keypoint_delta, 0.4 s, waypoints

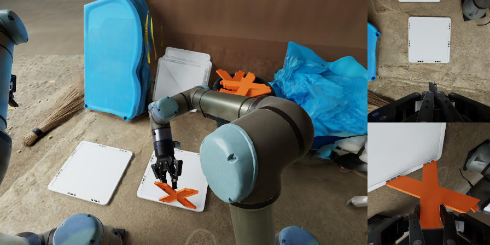R -52 711 321, 17 54 -82, 81 -55 -19, 41. L -592 465 508, 0 100 0, -25 0 -97, 0. Camera 853, 0 74 67, 100 0 0

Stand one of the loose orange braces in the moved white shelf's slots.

R499504499512491497488508503 L500500500501500504499500495
